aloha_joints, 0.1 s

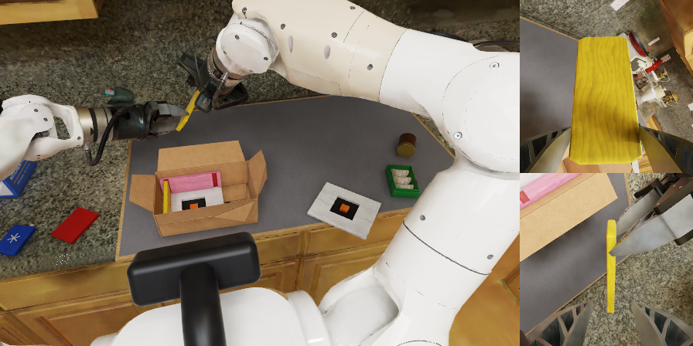R joints 70 -61 -44 -96 29 -10 45, 530 -36 363, 64 31 -70, 25 78 57, 34. L joints -32 -38 33 -90 -152 35 -15, 545 24 287, 38 -87 -31, -42 -46 78, 52. Camera -118 -31 735, 71 -14 -69, -19 -98 0
[-0.561, -0.655, 0.575, -1.562, -2.649, 0.618, -0.257, 0.61, 1.219, -1.060, -0.775, -1.671, 0.502, -0.183, 0.784, 0.40]

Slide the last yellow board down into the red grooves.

[-0.558, -0.659, 0.565, -1.571, -2.656, 0.603, -0.265, 0.13, 1.219, -1.060, -0.775, -1.671, 0.502, -0.183, 0.784, 0.40]
